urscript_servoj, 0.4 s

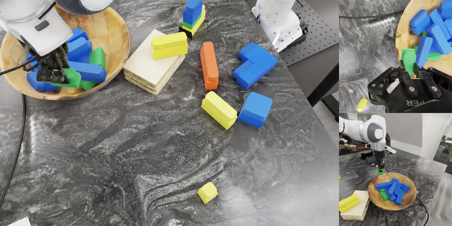R joints -5 24 13 -84 -8 107 -143, 675 57 159, -1 -2 -100, -48 -88 3, 25. Camera 631 489 685, -21 -40 -89, -89 46 0
servoj([-0.0920, 0.4237, 0.2351, -1.4724, -0.1328, 1.8612, -2.4904])
rq_move(182)

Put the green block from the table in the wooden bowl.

servoj([-0.1006, 0.4843, 0.2360, -1.3938, -0.1196, 1.8508, -2.5291])
rq_move(255)
